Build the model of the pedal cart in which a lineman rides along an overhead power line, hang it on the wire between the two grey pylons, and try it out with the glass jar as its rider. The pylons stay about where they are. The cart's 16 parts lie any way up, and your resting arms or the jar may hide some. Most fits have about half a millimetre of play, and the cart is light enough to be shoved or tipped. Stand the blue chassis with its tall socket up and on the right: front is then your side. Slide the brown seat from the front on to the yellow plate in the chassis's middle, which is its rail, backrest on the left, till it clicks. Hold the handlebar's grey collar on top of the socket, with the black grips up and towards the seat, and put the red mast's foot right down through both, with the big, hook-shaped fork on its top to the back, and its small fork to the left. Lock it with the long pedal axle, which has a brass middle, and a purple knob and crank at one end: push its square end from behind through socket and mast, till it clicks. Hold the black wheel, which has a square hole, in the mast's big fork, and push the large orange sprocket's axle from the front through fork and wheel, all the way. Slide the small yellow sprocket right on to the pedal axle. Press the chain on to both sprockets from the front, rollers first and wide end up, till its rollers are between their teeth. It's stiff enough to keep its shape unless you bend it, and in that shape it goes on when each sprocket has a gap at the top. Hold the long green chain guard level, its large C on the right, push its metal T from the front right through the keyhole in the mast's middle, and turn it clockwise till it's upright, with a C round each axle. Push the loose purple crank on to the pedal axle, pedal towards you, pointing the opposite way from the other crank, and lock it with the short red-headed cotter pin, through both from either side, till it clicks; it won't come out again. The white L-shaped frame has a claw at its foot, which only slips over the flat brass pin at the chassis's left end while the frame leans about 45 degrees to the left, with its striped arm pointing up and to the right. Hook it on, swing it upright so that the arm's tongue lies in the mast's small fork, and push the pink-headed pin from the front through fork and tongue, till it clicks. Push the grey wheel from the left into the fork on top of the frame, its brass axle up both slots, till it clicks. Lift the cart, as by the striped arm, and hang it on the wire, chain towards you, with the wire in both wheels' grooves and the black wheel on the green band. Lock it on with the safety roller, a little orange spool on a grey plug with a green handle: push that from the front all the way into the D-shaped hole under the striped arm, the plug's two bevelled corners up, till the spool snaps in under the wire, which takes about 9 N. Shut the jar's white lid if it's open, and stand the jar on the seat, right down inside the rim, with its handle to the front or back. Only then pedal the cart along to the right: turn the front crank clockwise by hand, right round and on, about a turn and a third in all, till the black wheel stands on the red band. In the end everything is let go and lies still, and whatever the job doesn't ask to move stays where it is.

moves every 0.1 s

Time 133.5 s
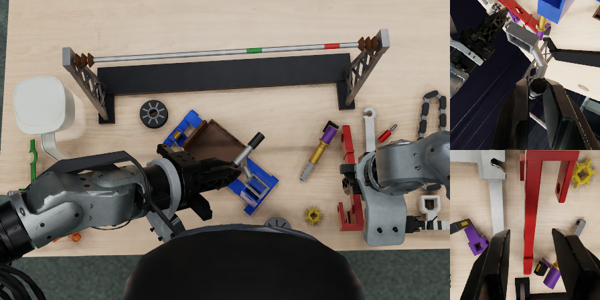C579 R550690274498600496400498498033e576620248 L503664277577558527438555556011e430621244

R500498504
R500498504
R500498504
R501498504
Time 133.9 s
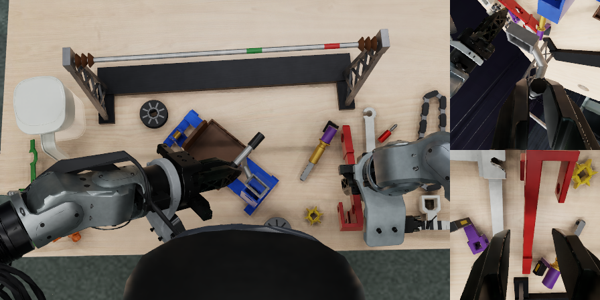C579 R550690274499600497400499496033e575620249 L503664277577558527438555556011e430621244

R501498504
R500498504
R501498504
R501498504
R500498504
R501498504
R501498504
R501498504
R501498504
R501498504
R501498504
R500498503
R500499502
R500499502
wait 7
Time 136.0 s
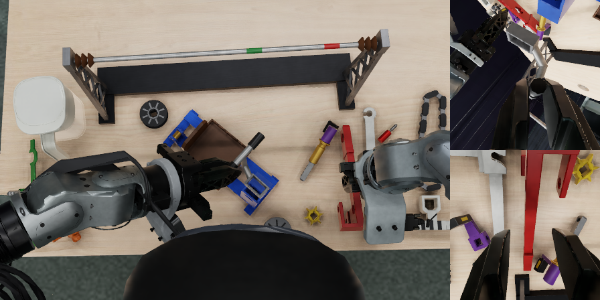C579 R550690275499600498400499497033e575620249 L503664277577558527438555556011e430621244

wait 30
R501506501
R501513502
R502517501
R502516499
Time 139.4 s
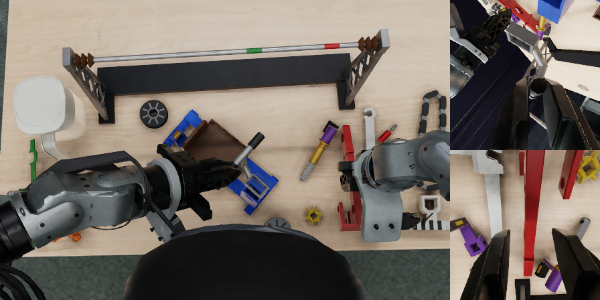C579 R550693275498600498400498498033e574622249 L503664277577558527438555556011e430621244

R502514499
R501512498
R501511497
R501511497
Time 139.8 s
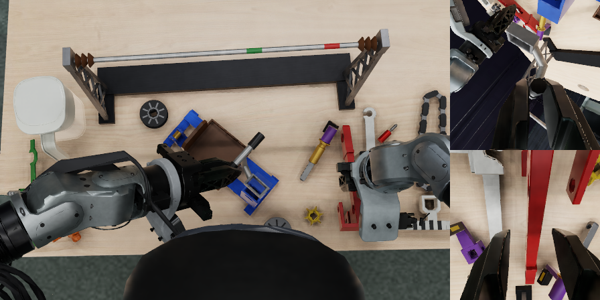C579 R550697276498600498400498498033e573623250 L503664277577558527438555556011e430621244

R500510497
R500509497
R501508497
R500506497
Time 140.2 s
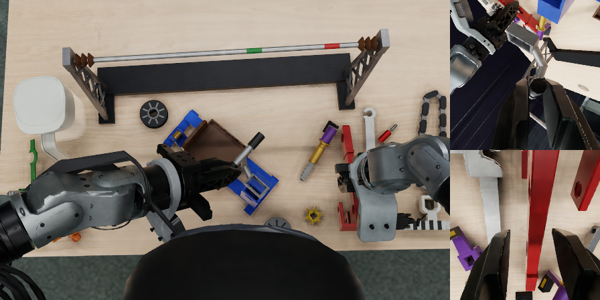C579 R550699276498600498400498498033e572624250 L503664277577558527438555556011e430621244

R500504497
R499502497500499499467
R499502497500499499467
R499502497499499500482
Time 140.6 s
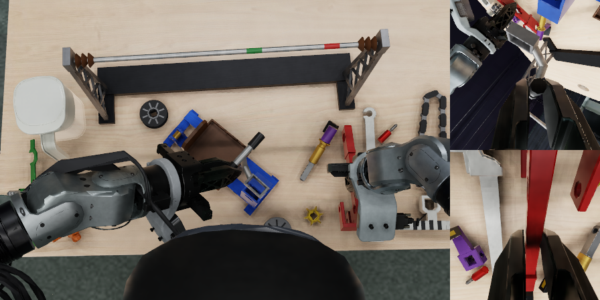C579 R550699276499600499400499498011e572624250 L503664277577558527438555556011e430621244

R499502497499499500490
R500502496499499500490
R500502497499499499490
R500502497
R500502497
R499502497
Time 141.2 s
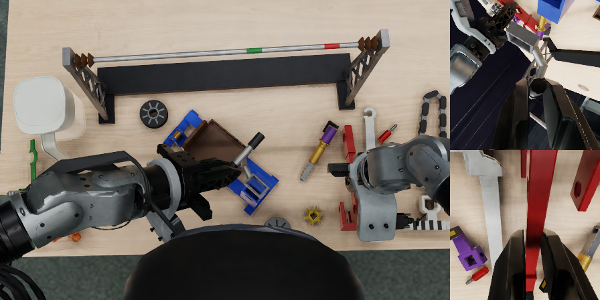C579 R550699276499600499400499499011e572624250 L503664277577558527438555556011e430621244

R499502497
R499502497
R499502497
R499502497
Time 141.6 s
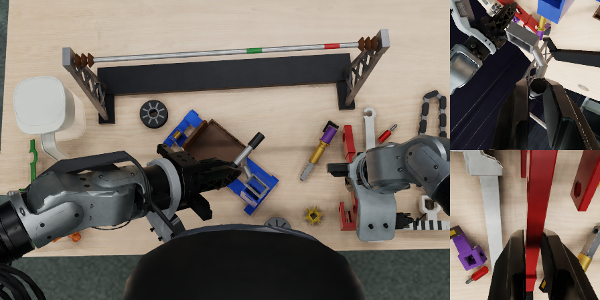C579 R550699276499600499400499498011e572624250 L503664277577558527438555556011e430622243

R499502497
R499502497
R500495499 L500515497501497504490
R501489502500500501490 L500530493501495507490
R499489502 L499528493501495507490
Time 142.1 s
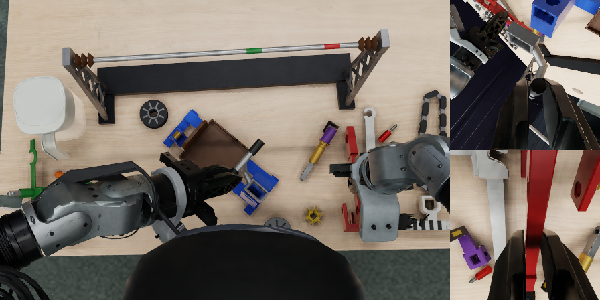C579 R551698276500600498400500498011e572624250 L504670276573561530434552554011e431624242

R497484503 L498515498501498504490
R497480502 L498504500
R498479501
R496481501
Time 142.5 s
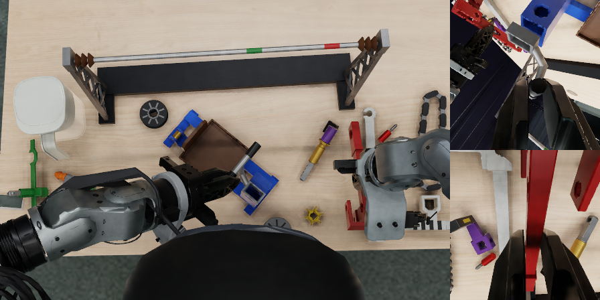C579 R551692276500600498400500499011e575621249 L503672276571563531432550554011e432625242

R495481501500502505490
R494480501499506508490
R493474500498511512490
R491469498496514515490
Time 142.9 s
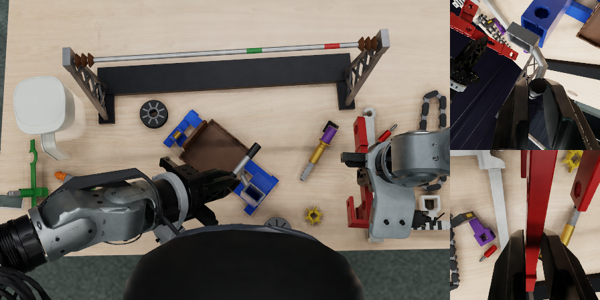C579 R551685276491600497401491508011e578617248 L503672275571563531432550554011e432625242

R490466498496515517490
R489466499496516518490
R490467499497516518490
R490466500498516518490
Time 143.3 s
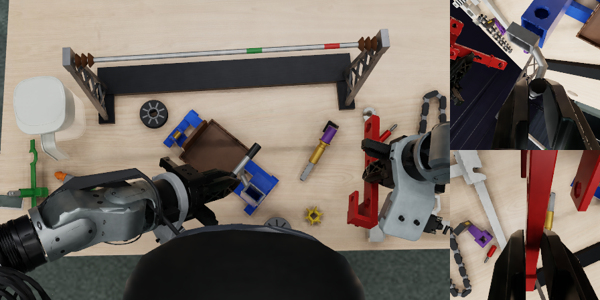C579 R549674275472596495407475528011e582610244 L503672275571563531432550554011e432626242

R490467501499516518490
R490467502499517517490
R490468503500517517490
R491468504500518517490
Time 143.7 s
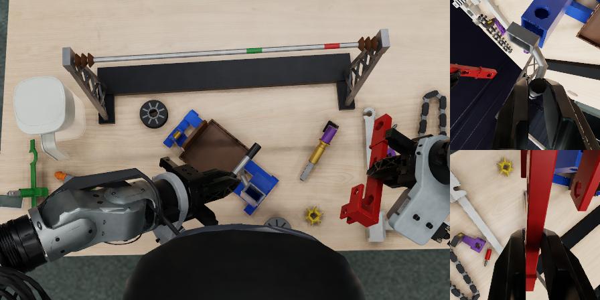C579 R548664275455589501421460546011e585604238 L503672275571563531432550554011e432626242

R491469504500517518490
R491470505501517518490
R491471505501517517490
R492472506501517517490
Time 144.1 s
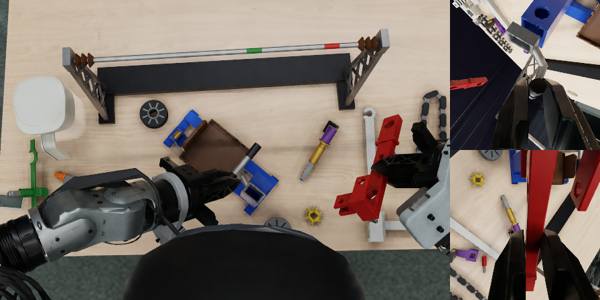C579 R546655275441580511441447562011e586596234 L503672275571563531432550554011e432626242

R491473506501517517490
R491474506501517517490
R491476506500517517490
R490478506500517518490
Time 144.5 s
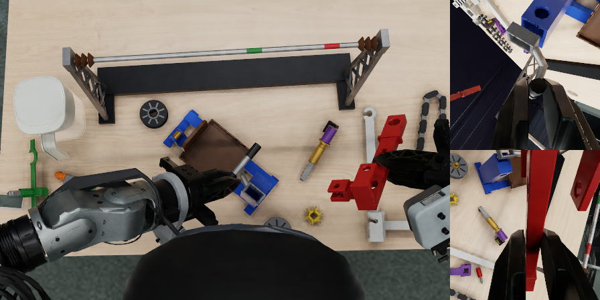C579 R544647277430567525466439571011e585589231 L503672275571563531432550554011e432625242

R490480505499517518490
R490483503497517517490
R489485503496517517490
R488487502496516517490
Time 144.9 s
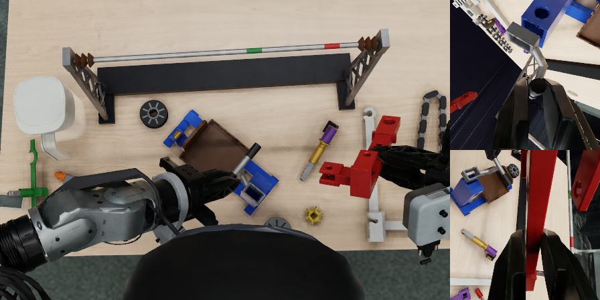C579 R540641278424554537493437577011e584585231 L503672275571563531432550554011e432625242

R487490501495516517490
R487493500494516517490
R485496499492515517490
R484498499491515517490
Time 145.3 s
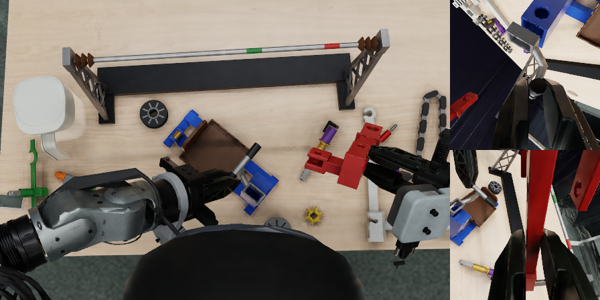C579 R535639278422541548519443580011e584585230 L503672275571563531432550554011e432625242

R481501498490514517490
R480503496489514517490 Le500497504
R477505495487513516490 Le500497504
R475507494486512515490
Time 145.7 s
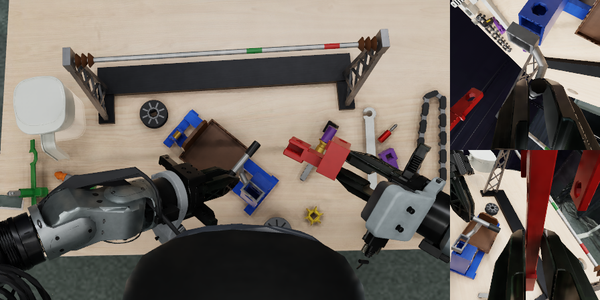C579 R528639277423531556543460581011e586592229 L503672276571563531432549555011e432625243

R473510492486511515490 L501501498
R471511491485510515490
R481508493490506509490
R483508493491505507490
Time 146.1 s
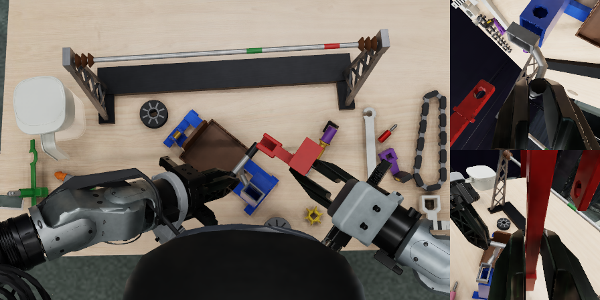C579 R520643276426528561557478579011e587604227 L503672275571563531432549555011e432625243

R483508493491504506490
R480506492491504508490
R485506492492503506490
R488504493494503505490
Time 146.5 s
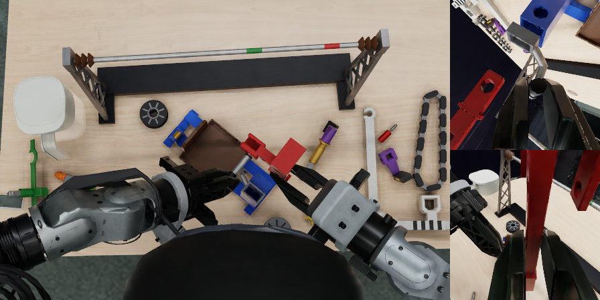C579 R515645275427528562562489578011e586611227 L503672275571563531432550554011e432625243

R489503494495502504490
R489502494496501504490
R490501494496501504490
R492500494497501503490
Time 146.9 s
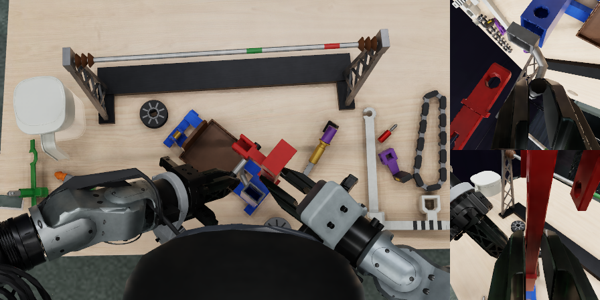C579 R512647274428528563565495576011e584615226 L503672275571563531432550554011e432625243

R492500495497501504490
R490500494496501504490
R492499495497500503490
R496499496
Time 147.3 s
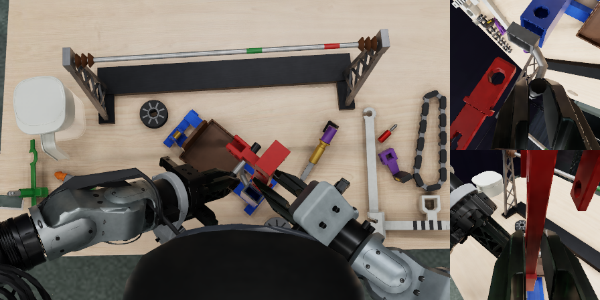C579 R510648274428529563566499575011e583618226 L503672275571563531432550554011e432625243

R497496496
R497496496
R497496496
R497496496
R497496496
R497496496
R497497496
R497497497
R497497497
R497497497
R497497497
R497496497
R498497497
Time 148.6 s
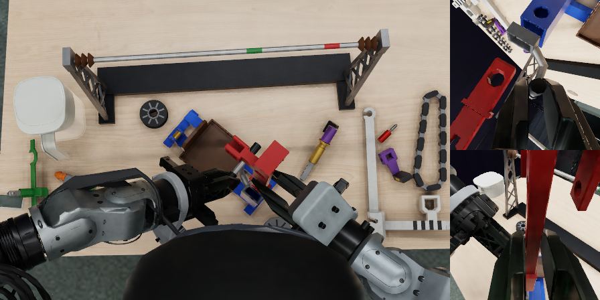C579 R510648274428529563566500576011e583618226 L503672275571563531432550554011e432625243

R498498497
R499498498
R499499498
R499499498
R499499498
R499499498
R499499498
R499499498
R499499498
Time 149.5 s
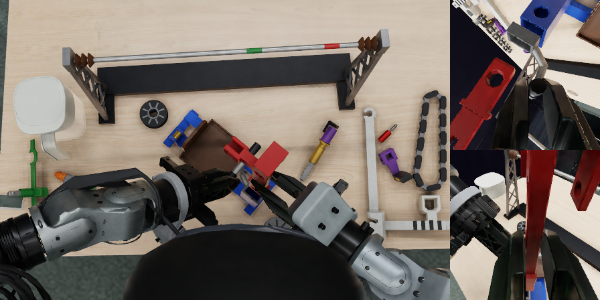C579 R510647273427529563565500576011e583618226 L503672275571563531432550554011e432625243

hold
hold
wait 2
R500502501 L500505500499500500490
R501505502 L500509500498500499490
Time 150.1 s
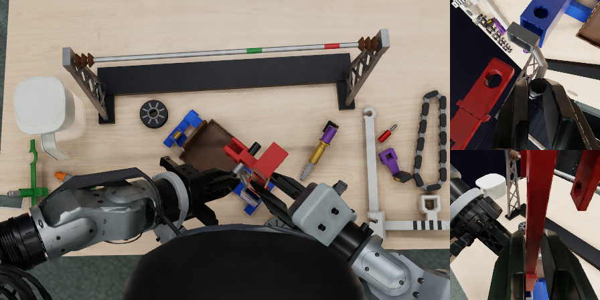C579 R509647273427528562565501576011e583618226 L503673276571563531433551554011e432625243

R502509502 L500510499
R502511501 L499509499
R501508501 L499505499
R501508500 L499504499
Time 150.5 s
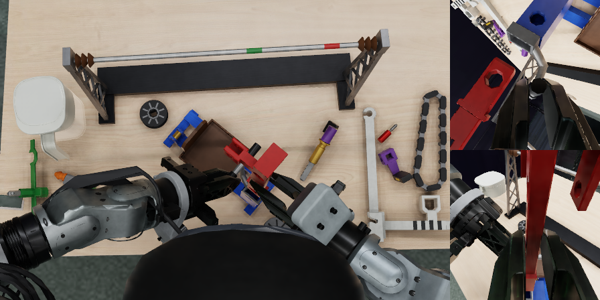C579 R509650273427528563565501576011e583619226 L503675276572563530433552553011e432626243

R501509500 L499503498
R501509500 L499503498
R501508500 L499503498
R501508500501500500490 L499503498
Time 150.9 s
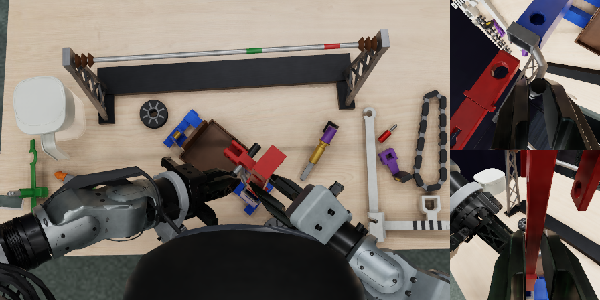C579 R509652273427528563565501576011e582621225 L503675276572562530433552553011e433626243

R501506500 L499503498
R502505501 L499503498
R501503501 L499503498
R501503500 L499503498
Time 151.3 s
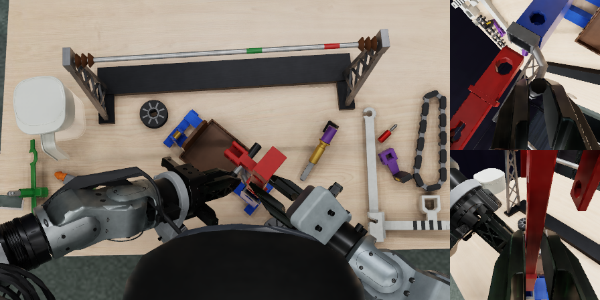C579 R509653273427527563565501576011e582622224 L503675276572562530433552553011e433626243

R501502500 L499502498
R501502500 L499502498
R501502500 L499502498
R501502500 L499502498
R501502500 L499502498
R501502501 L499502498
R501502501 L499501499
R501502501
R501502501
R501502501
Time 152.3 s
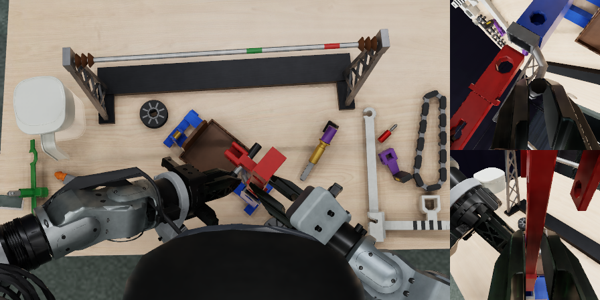C579 R509654273427527563565501576011e582622224 L503675276572562530433552553011e433626243

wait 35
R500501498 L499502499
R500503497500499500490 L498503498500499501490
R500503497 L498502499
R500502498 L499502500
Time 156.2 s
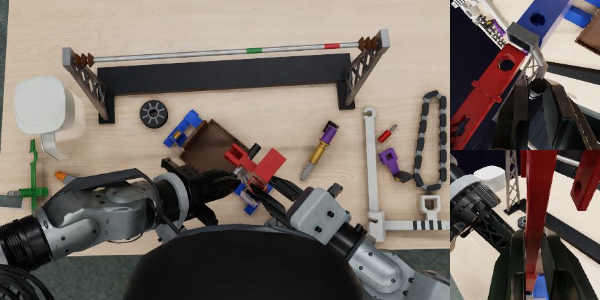C579 R510654273427527562565500576011e581622224 L503675275572562531433552553011e432626242

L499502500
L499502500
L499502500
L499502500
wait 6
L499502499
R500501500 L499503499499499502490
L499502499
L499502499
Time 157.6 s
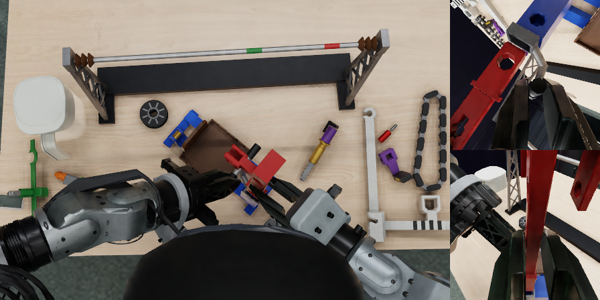C579 R509654272426527562565501576011e581622224 L503675275572562531433551553011e432626242

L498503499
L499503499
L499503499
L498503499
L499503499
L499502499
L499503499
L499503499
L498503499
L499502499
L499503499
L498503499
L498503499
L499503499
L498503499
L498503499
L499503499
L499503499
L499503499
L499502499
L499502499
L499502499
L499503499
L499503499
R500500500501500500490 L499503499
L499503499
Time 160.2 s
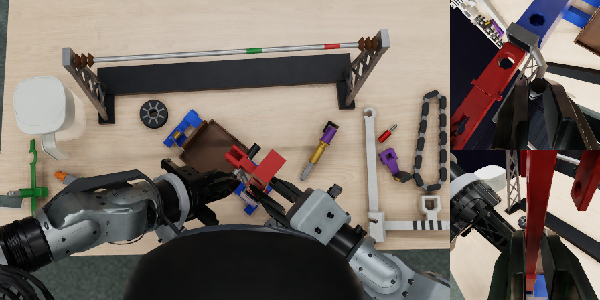C579 R509655273427527562565501576011e581622224 L503675275572562531432551553011e432626242

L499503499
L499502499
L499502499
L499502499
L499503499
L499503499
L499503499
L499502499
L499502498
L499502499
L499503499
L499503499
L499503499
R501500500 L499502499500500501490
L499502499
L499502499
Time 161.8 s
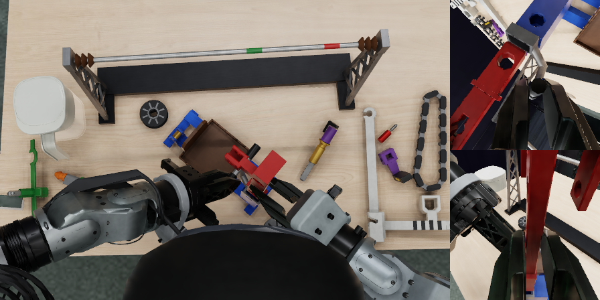C579 R509655272426526562565500576011e581622224 L503675275572562531432551553011e432626242

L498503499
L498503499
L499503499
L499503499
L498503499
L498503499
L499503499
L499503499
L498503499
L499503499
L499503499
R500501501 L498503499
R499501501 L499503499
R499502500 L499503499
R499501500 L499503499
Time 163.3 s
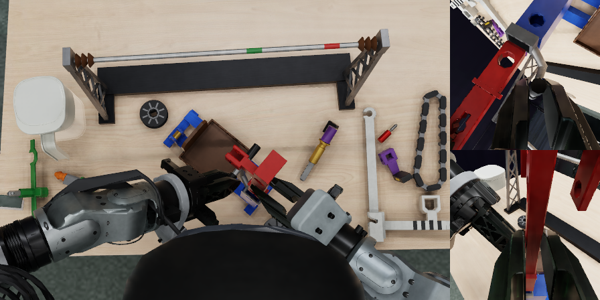C579 R510655273427527562565500576011e581622224 L503675275572562531432551553011e432626242

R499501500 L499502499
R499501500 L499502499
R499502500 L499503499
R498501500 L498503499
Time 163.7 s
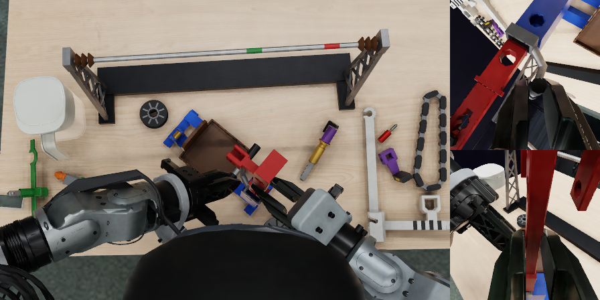C579 R510656273427527563565500576011e581622224 L503675275572562531432551553011e432626242

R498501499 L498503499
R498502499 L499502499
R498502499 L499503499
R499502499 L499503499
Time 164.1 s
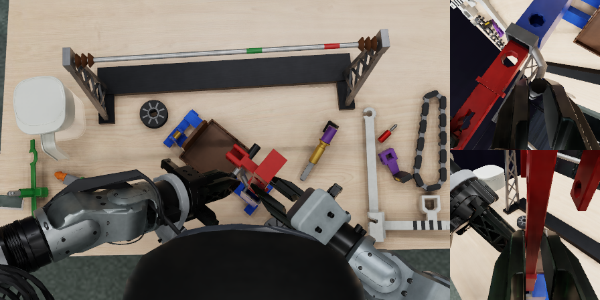C579 R510656273427526563565500576011e581623224 L503675275572562531432551553011e432626242

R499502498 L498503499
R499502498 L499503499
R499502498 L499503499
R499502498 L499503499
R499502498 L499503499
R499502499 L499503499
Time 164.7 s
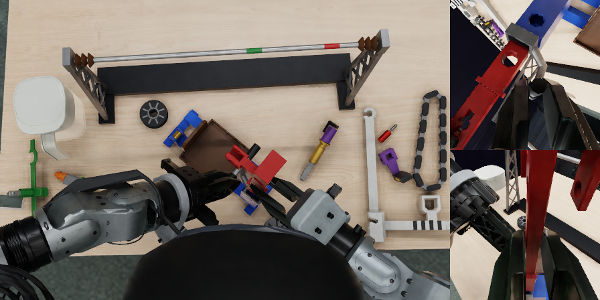C579 R510656273426526563565500576011e581623224 L503675275572562531432551553011e432626242

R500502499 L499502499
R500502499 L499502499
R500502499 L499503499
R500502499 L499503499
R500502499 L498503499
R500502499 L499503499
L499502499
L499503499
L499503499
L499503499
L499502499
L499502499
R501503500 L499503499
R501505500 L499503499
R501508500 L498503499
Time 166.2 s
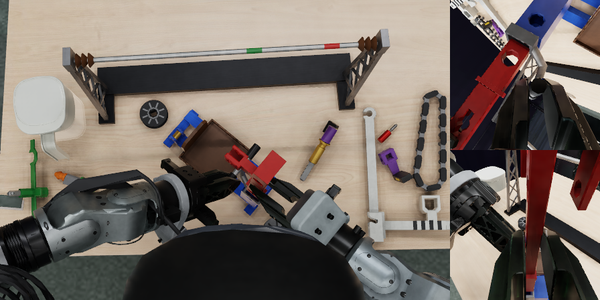C579 R509656273426525563565500576011e581623223 L503675275571563531432551553011e432626242

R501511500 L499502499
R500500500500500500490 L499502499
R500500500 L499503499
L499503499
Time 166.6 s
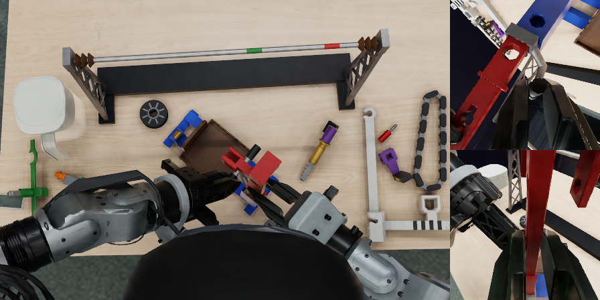C579 R509657272426525562564500577011e580624223 L503675275572562531432551553011e432626242

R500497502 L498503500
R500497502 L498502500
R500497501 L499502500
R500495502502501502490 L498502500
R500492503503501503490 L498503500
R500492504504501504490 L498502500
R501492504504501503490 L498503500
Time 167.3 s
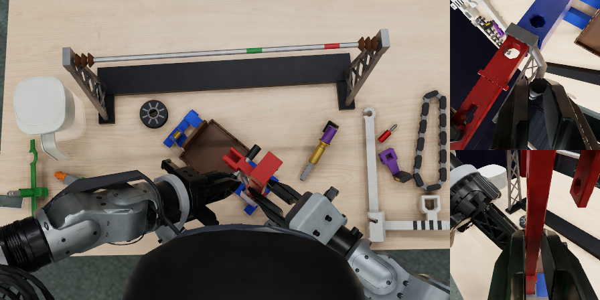C579 R509658272426525563565501576011e580625223 L503675275572562531432551553011e432626242

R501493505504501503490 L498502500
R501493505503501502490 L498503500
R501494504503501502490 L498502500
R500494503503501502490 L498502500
